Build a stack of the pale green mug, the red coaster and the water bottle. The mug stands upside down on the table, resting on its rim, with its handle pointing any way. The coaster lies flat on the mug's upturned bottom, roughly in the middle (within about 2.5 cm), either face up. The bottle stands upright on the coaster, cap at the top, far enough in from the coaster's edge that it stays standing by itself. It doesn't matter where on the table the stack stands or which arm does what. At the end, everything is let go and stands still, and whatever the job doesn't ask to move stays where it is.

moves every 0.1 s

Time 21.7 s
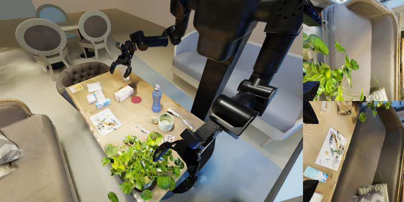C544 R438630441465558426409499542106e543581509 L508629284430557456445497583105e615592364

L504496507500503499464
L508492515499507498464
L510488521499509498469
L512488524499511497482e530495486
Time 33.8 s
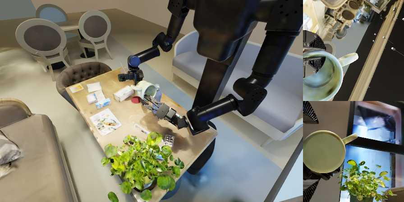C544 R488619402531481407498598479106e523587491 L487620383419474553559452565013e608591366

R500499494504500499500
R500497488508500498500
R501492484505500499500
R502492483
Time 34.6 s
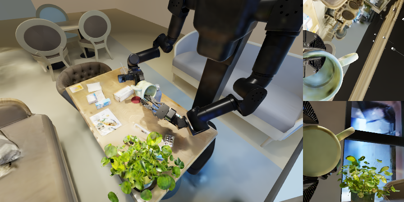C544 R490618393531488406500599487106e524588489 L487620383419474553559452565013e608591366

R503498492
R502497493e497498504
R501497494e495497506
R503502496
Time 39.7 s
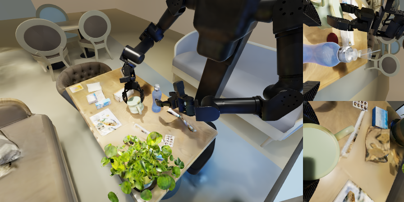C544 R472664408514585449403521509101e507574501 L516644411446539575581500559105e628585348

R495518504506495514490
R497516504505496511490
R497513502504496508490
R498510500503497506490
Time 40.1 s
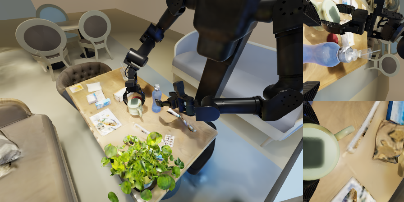C544 R471671409503590457400504503101e507575500 L516644411446539575581500559105e628585348

R496508500502499504490
R498507500
R497507500501500502490
R496507500
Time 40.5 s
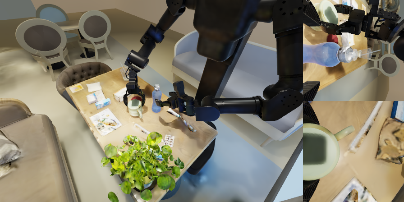C544 R471674409501591458400502502101e507576499 L516644411446539575581500559105e628585348

R497507500500500502490
R496505500e505504498
R498503500
R498501501
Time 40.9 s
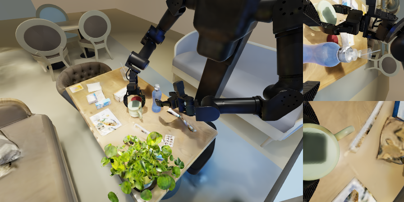C544 R471675409500591458400501502101e508577498 L516644411446539575581500559105e628585348

R497500501
R497500501
R497500501
R498501501
hold
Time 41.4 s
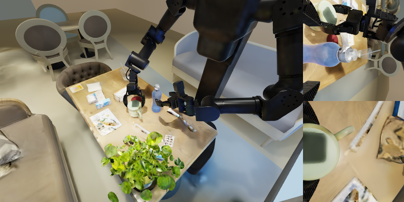C544 R470675409500591458400501502101e509577498 L516644411446539575581500559105e628585348

hold
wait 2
R500504500
R500508502
R501508502
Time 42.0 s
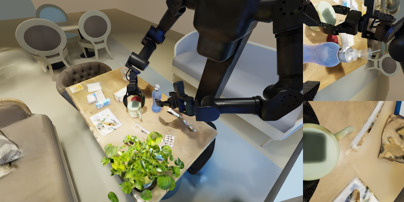C544 R470677410499591458400500502101e509578498 L516644411446539575581500559105e628585348

R501507501
R501504500500500501514
R501501499500500501505
R502501500
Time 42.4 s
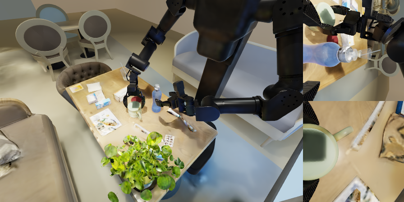C544 R470678410498591458400499502103e509578498 L516644411446539575581500559105e628585348

R502501500
R502501501
R501501501
R501501501
R502486508
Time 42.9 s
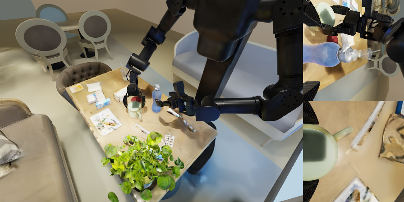C544 R470677410499591458400500502104e509577499 L516644411446539575581500559105e628585348

R502471515
R498472523503498501500
R498481528506496501500
R499493529509495500500
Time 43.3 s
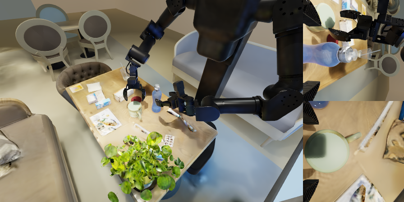C544 R470669420500593464400499499104e507571506 L516644411446539575581500559105e628585348

R499501528510495501500
R499507526510494501500
R499509526509494500500
R497511527510495501500
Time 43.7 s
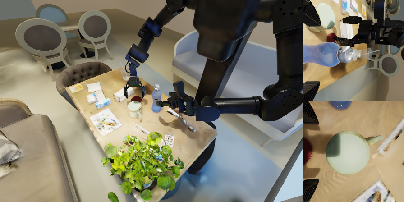C544 R469671431501597477400498491104e503567507 L516644411446539575581500559105e628585348

R498512527511495501500
R499512525510494501500
R498511524509495501500
R499507516506497500500
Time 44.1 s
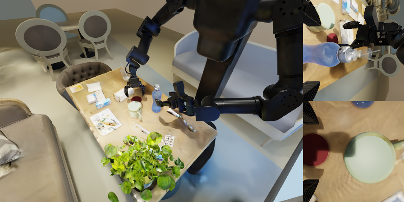C544 R469676441500600490401499484104e500566506 L516644411446539575581500559105e628585348

R499506512505497500500
R498507513505497501500
R499507513505498500500
R499506511504498500500
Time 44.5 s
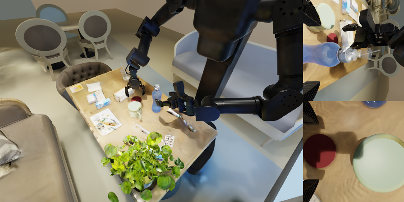C544 R468679446500600497402499480104e499566505 L516644411446539575581500559105e628585348

R498503506
R500504504502499500500
R499505503
R500506502
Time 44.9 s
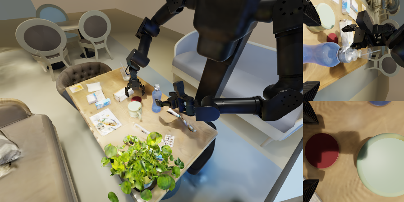C544 R468681447500600499402500479104e499566504 L516644411446539575581500559105e628585348

R500507502
R499507502
R500505501501500500500
hold
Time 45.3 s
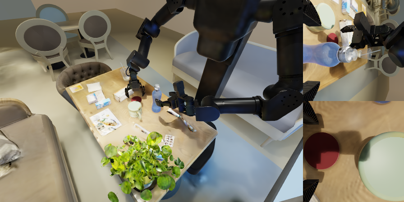C544 R468683448500600500402500479104e499567503 L516644411446539575581500559105e628585348

hold
hold
hold
R500506503
R501511504
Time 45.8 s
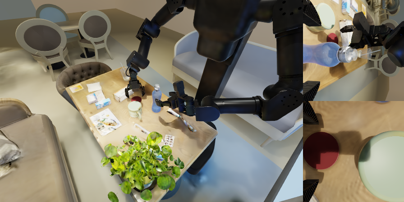C544 R468684448500600500402500479104e499568503 L516644411446539575581500559105e628585348

R501509503
R502509501
R500509500
R501508500
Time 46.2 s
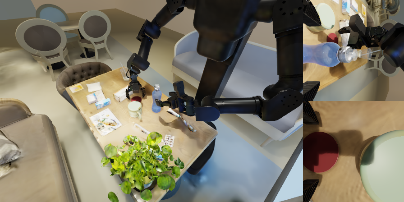C544 R468688449500600500402500479104e501570501 L516644411446539575581500559105e628585348

R499507500
R500506499
R500506499
R500507499
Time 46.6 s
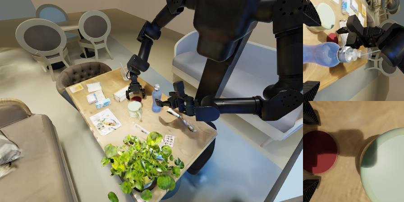C544 R468690449500600500402500479104e501571500 L516644411446539575581500559105e628585348

R499505500
R499502499500499500492
R499500499500499500492
R501500499500500500484
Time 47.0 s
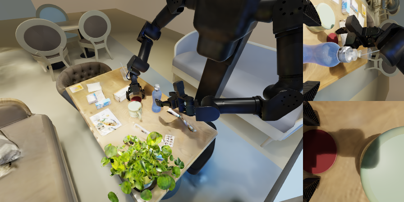C544 R468691449500600500402500478100e501571500 L516644411446539575581500559105e628585348

R501500499500500500484
R500500499500500500484
R500500499500500500485
R500500500500500500486
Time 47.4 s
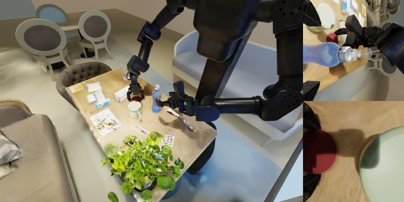C544 R468691449500600500402500478089e501571500 L516644411446539575581500559105e628585348

R500500500500500500492
R500500500500500500492
R500500500500500500492
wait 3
R500485500
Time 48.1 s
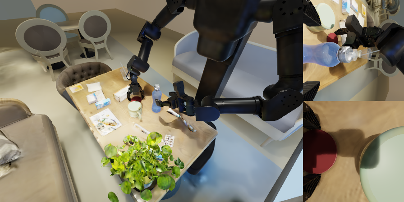C544 R468690449500600501402500478089e501570500 L516644411446539575581500559105e628585348

R500469500
R499455499
R500449499
R499447494499498500490
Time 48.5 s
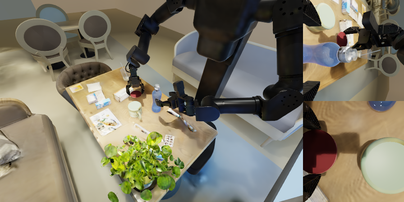C544 R469673449500600501402500478089e497562506 L516644411446539575581500559105e628585348

R499448489499497500490
R500460478499493501490
R499472469499490501490
R502487469500491500490
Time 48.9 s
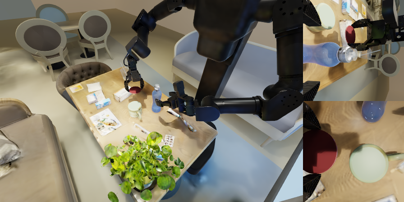C544 R469658440500600500405500468089e492557505 L516644411446539575581500559105e628585348

R500495470500492500490
R502501472500492500490
R500503473500491500490
R501506473500491499490
